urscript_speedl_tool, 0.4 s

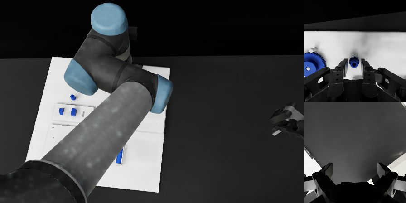R 271 539 117, 2 100 1, 77 -1 -64, 85. L -93 810 387, 0 100 0, 99 0 -11, 28. Camera 848, 0 93 36, 100 0 0

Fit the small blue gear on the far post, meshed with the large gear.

speedl(in_tool([0.000, 0.000, 0.000, 0.00, 0.00, 0.00]), a=5) # right
rq_move(0) # right
speedl(in_tool([0.000, 0.001, -0.002, 0.01, 0.02, 0.00]), a=5) # left
rq_move(255) # left
